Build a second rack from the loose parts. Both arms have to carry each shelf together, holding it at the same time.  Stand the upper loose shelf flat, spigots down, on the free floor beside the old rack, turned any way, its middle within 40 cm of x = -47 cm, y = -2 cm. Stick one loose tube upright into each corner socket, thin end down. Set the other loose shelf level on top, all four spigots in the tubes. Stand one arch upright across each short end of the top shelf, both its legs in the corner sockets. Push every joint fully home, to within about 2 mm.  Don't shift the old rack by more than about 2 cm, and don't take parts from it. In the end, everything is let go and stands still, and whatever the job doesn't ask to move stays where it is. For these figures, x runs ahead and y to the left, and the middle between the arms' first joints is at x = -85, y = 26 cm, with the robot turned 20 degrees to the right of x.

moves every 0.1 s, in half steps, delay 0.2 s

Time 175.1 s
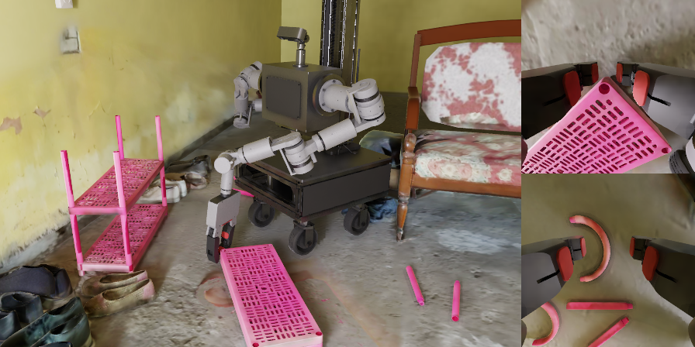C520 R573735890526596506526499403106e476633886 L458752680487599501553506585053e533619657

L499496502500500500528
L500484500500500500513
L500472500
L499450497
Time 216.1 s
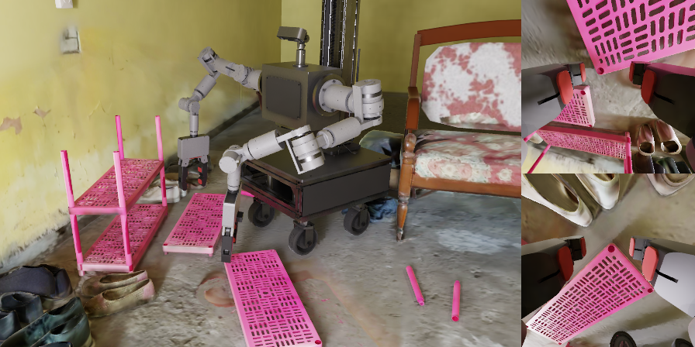C520 R405736849493600501576504565106e441578889 L473737666492598518494517402106e540603620

L606470408531402464500e614514409
L604460412530404466500e624508416
L604452414528406465500e632504430
L601444417526408464500e636498443
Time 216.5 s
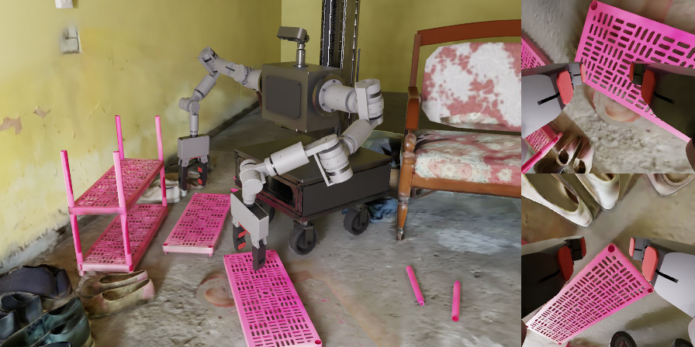C520 R405736849493600501576504565106e441578889 L494732647498593535564529428106e562606601

L599438421526412466500e638492457
L596432426524418470500e638486469
L590432430524424472500e632482482
L583432439523430476500e620478493
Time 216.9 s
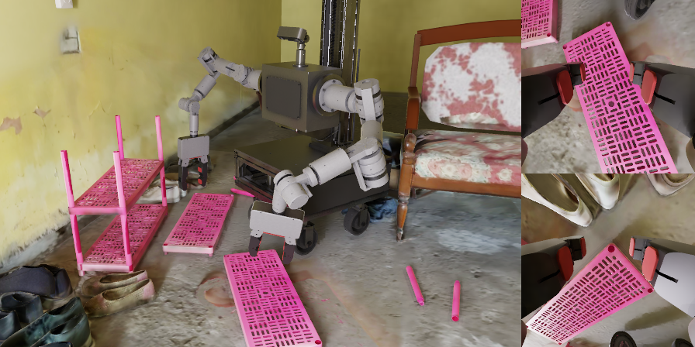C520 R405736849493600501576504565106e441578889 L515720630491586550598516489106e589605589

L577434445520436477500e611476502
L571438451517446480500e596476508
L559446462514456483500e580478511
L549454472513464487500e563482512
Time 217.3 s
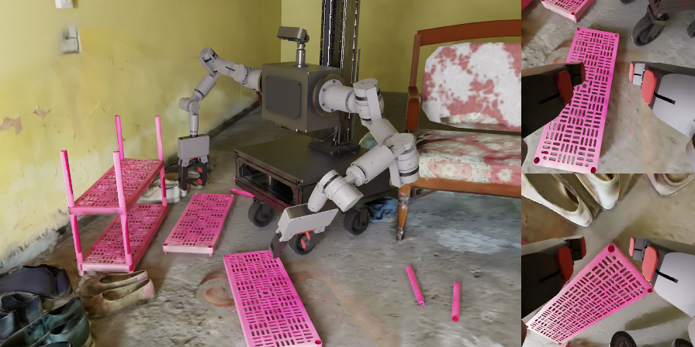C520 R405736849493600501576504565106e441578889 L532706618479581556592496539106e614601588

L536466480509474492500e547486511
L521482488504486495500e527490507
L508494494e508496502
hold
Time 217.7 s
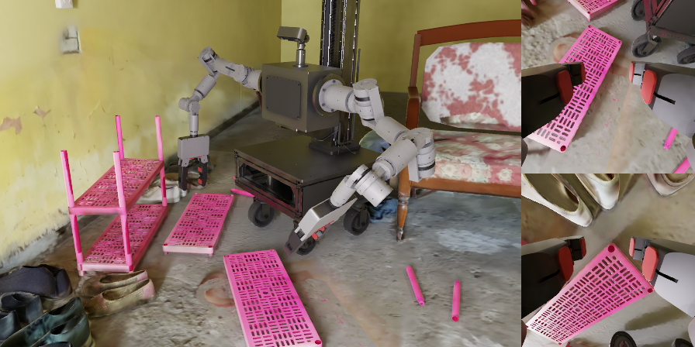C520 R405736849493600501576504565106e441578889 L541697612473578556580486559106e626597590

hold
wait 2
L506510500503494497500e506500502
L528540499509476486500e521500507
L563578493514452471500e539498515
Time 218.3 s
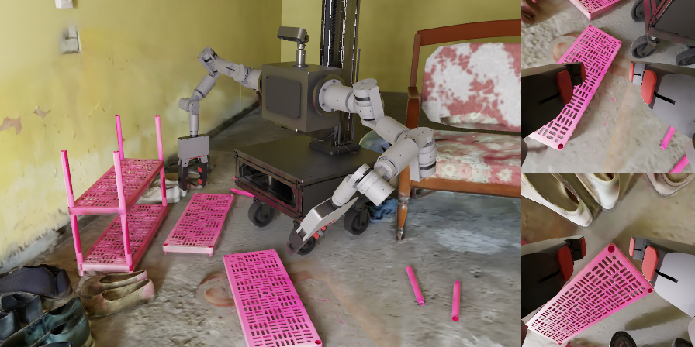C520 R405736849493600501576504565106e441578889 L542697613473578556579485560106e627597591

L606616486519430454500e554494522
L654640479521414442500e561486526
L709652471518402432500e566472530
L766648465510394423500e567458534
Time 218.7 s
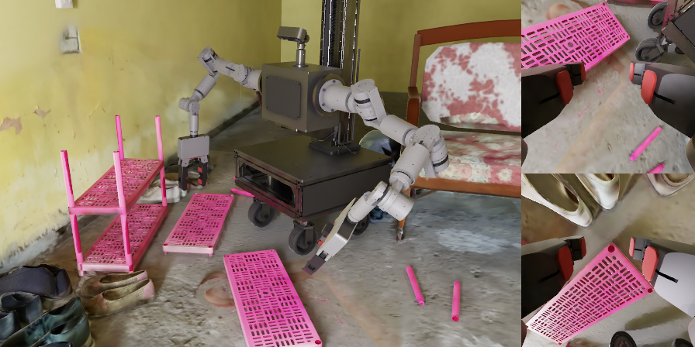C520 R405736849493600501576504565106e441578889 L557714611470579554544461581106e635596594

L817626463501392418500e559448532
L700564481499440451500e532468519
L716538484495444452500e524468516
L790528477489426437500e527454519
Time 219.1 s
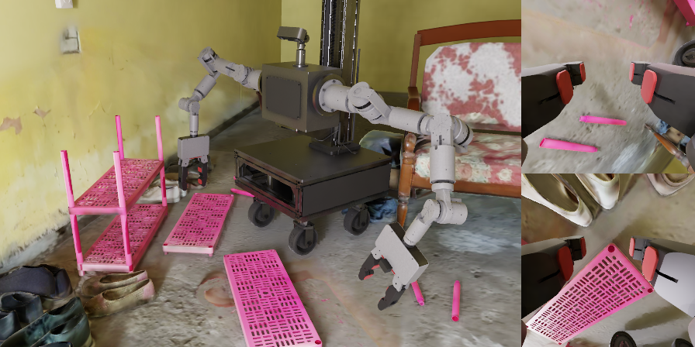C520 R405736849493600501576504565106e441578889 L612742604481590540459456580106e647588600

L715514486491452455500e517468512
L680490491491462463500e510470509
L692476491488456460500e510466509
L665476497490468467500e508472509
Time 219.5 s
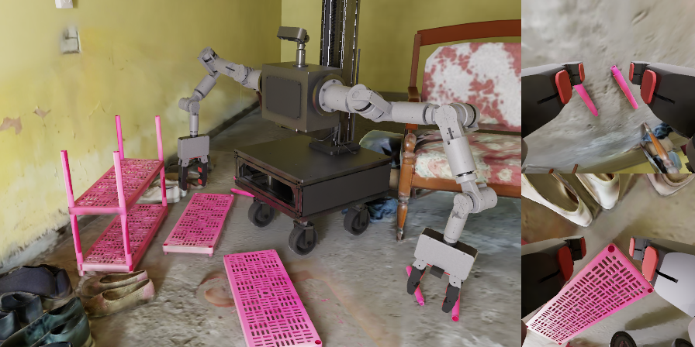C520 R405736849493600501576504565106e441578889 L655746601499595530420481557106e651581603

L566488498496488486500e503488503
L507498498
hold
hold
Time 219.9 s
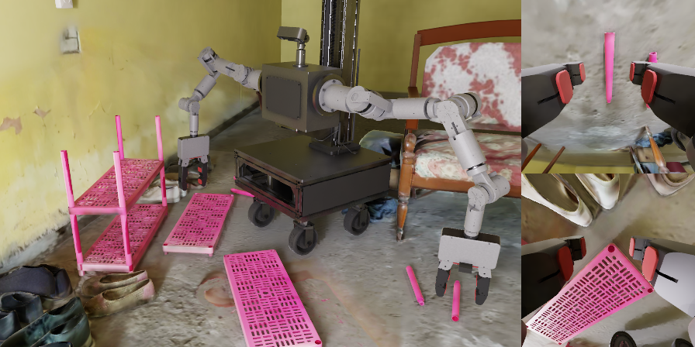C520 R405736849493600501576504565106e441578889 L680743600511596526409499542106e652577604

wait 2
L501522498e496520494
L502564492e485562482
L499572489e479572481
L494538492e489538490
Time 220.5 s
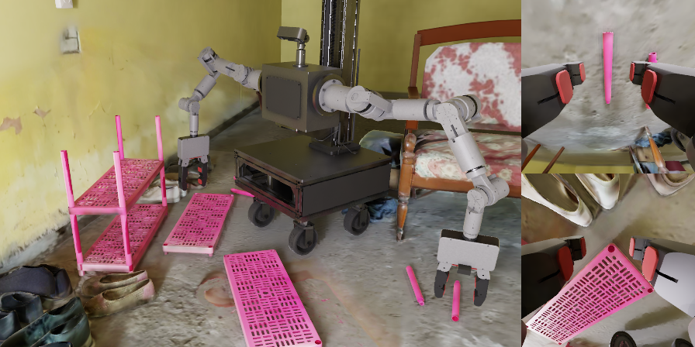C520 R405736849493600501576504565106e441578889 L680746600511596526410499543106e652580603

L497508497
hold
hold
hold
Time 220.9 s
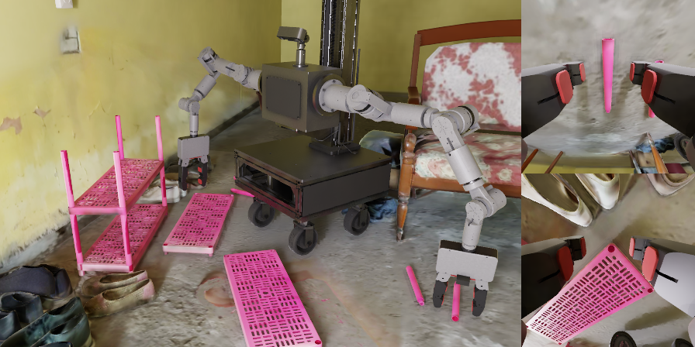C520 R405736849493600501576504565106e441578889 L679753598511596526409498542106e649588601

L500502500
L500504500
L500506500
L500504500
L500504500
hold
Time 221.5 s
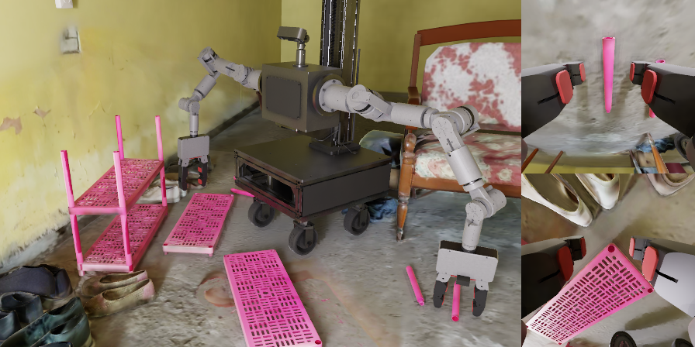C520 R405736849493600501576504565106e441578889 L680754599511596526409499542106e649589601

L500504500
hold
L500504500
L500504500
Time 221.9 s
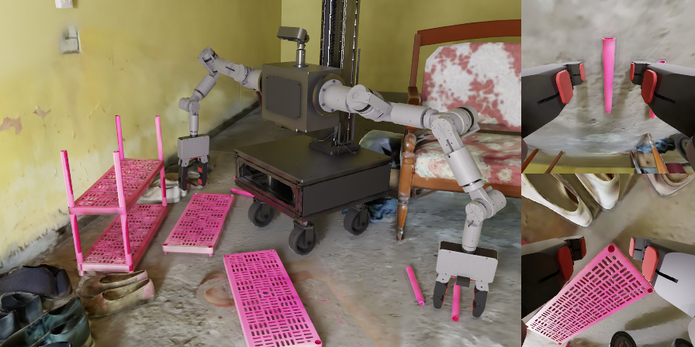C520 R405736849493600501576504565106e441578889 L680755599511596526409499542106e649589601

L500504500
L500504500
hold
L500504500
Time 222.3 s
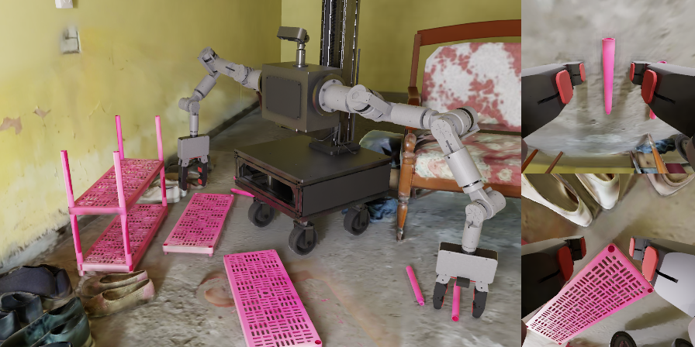C520 R405736849493600501576504565106e441578889 L680755599511596526409499542106e648590601

L500504500
L500504500
L500500500
hold
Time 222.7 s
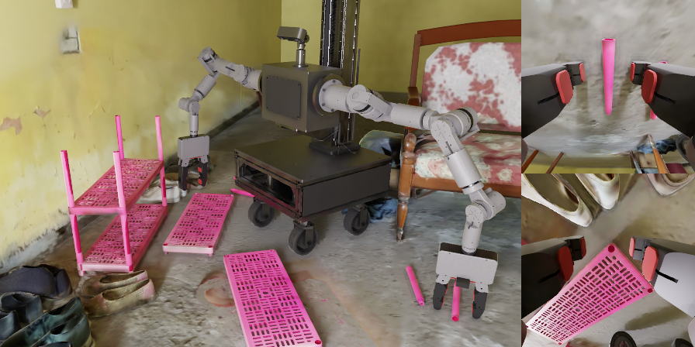C520 R405736849493600501576504565106e441578889 L680756598511596526410498543106e648591600

hold
L500498500
L500496500
hold
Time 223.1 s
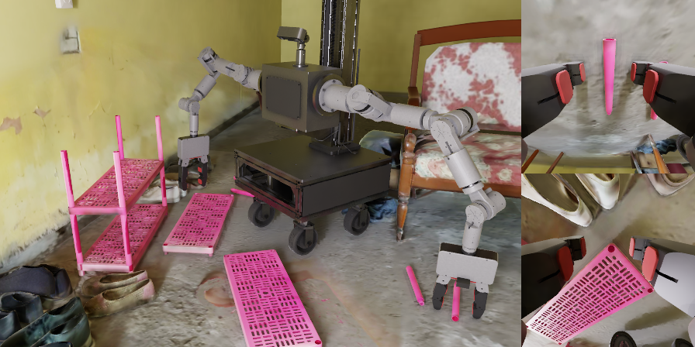C520 R405736849493600501576504565106e441578889 L680756598511596526410499543106e648591600

L500498500500502500479
L500500500499502502479
L501502498499500502490
L500504500500500500474
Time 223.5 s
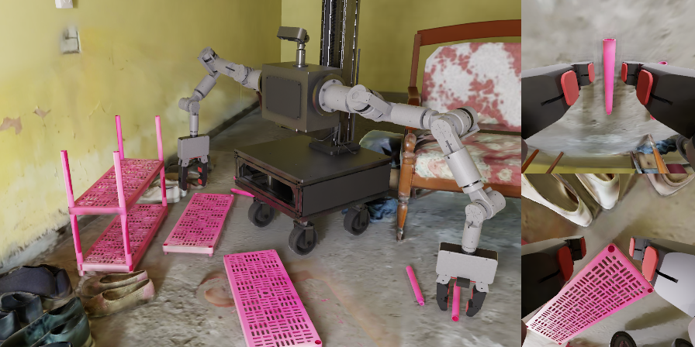C520 R405736849493600501576504565106e441578889 L680755598511596526410499543079e648590601

L500504500500500500484
L500506500500500500489
L500506500500500500477
L501506498498500499482
